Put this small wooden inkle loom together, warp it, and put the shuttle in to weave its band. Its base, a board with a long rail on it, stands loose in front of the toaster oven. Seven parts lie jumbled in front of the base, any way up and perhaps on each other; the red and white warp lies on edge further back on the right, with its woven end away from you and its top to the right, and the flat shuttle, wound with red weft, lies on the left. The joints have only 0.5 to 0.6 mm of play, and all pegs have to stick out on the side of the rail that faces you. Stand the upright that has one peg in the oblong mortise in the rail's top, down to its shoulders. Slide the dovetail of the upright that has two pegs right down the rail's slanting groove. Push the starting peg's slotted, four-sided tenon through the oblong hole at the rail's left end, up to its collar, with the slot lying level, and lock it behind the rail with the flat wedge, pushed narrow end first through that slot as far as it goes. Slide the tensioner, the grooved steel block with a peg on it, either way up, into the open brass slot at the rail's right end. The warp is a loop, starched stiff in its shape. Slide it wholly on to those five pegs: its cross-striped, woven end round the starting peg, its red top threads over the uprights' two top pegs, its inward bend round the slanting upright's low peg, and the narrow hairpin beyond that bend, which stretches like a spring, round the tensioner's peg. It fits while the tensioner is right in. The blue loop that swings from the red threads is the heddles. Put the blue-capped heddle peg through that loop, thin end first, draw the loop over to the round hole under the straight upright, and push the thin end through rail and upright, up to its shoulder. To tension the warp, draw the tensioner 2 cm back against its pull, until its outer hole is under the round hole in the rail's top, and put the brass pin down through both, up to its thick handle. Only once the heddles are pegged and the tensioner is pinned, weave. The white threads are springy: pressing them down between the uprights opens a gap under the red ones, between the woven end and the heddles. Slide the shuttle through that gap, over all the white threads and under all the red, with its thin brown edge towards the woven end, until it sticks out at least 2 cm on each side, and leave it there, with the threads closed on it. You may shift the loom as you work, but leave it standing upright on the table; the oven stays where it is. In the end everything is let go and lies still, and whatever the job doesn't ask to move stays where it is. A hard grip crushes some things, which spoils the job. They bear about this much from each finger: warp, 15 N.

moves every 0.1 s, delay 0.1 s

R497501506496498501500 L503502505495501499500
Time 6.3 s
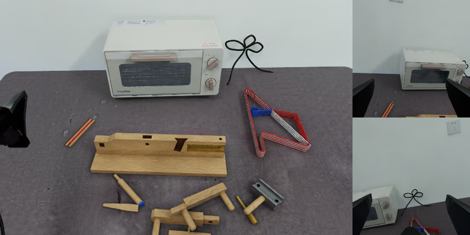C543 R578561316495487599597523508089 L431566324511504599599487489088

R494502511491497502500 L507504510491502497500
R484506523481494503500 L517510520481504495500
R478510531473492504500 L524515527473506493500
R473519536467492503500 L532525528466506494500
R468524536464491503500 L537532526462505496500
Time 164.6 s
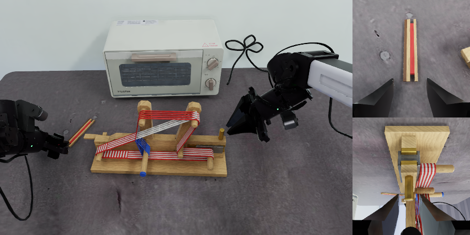C543 R529626367428570503494498400023 L416647376528570565592500461040

L507517514
L505514512
L501509508
L500507504
L499504501
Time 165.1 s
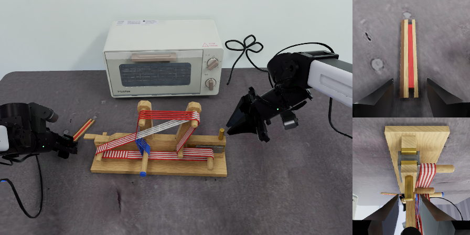C543 R529626367428570503494498400023 L418653381529570565592499460040

L499504500
L498504500499499501492
L498504500499499501492
L499504500499499501483
L499503499499500501483
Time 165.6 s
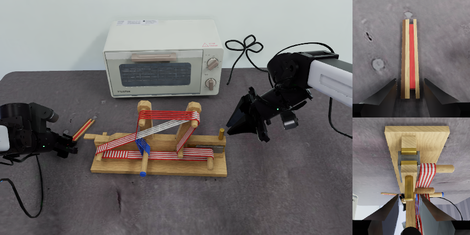C543 R529626367428570503494498400023 L418654381529570565592500460027

L500502499499500500483
L499502499499500500486
L499502499499500500487
L499502499499500500492
L499502499499500500492
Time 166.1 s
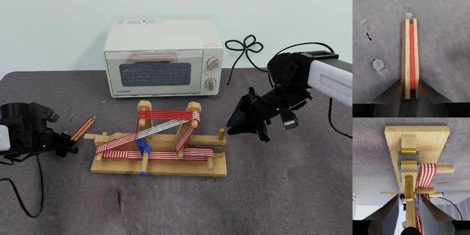C543 R529626367428570503494498400023 L418654382529570565592499460021

L500501499499500500492
L500501498
L500502499
L500501499
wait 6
R500495497500500500495 L500498499
R501490494500500499495 L499495499
R494482484505498495495 L502483496500498499490
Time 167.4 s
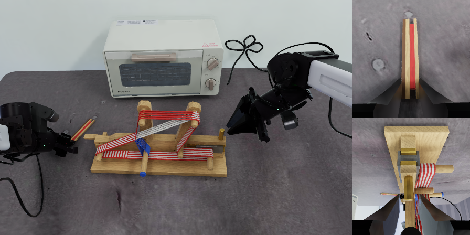C543 R529626366428570502494497400020 L418653381529571565592499460021

R487476475510497491495 L505471492501497498490
R476477468519497487495 L514459483502494495490
R472482467526499485495 L520454476502491492490
R469490480532502486495 L523457467502489490490
R467495492535503488495 L523461462501487488490
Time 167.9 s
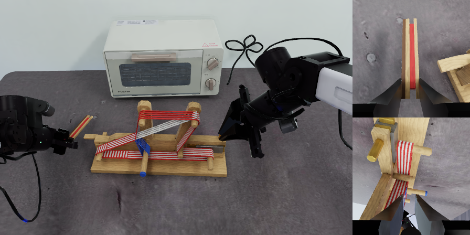C543 R520617351439578518502524403012 L423641372526571565595493469021

R462497502537505492495 L522466458501486487490
R458494505539506495495 L521469456502485486490
R458485500539509501500 L519476453502485485490
R461477493538510506500 L518481451502484484490
R466473496534510512500 L516489449503484483490
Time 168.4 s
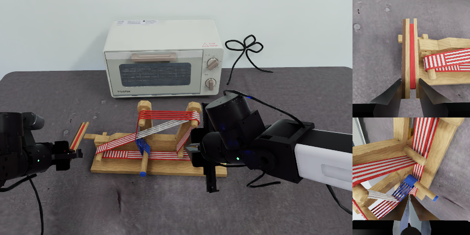C543 R498618344448557564501575434000 L434629345524567571596472494021

R470474503531510515500 L515494449503483481490
R478483516526510514500 L515500456503485482490
R483491524523509511500 L516504463502487483490
R493494523518507507500 L526500481501495490490
R499494517514506504500 L536495496500502496490
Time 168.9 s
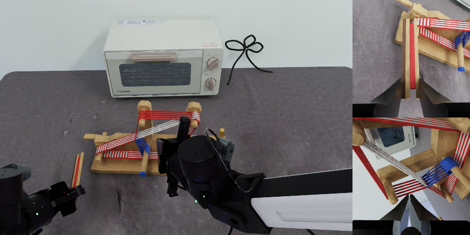C543 R486615349449523583482591464000 L443632324524562575587453511021

R502492509508504502500 L547488508502508503490
R503494504504503501500 L553483514504511507490
R502494502503502501500 L544483516505509506490
R502495501 L533486515505506503490
R502496501 L518487512505503500490
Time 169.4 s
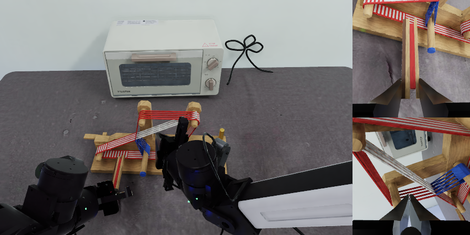C543 R486615352452514586478594472000 L463633326528568567592462500021

R502496500 L509487510505501498490
R501497500 L505487508505500498490
L504488507505500498490
L504488506505500497490
L504488506505501497490
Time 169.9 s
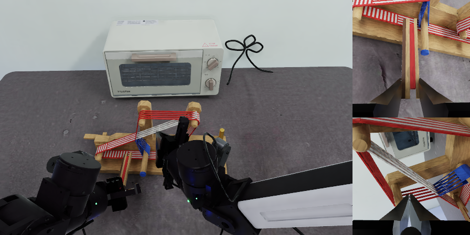C543 R486614352453513587478594474000 L465632328528569567593463499021

L504488506505501497490
L504489505504501497490
L504491504503500498490
L502495502
L501497501
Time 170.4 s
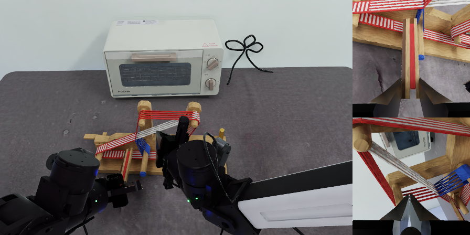C543 R486614352453513587478594474000 L466630329529566569592462497021

hold
hold
hold
R498501504
R496501509
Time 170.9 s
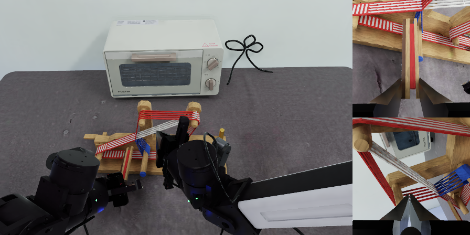C543 R486614352453513587478594474000 L466629329529565570592461497021

R492502516
R489504521
R491509517
R494513511
R497515505
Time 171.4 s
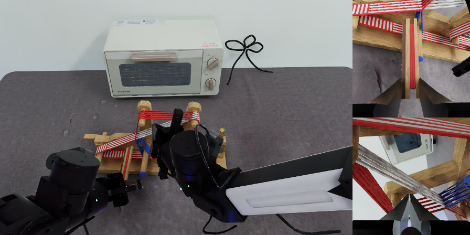C543 R484615359454512588477594475000 L466629329529565570592461497021

R499514502
R500512501
R501513501
R501513501
R501514500
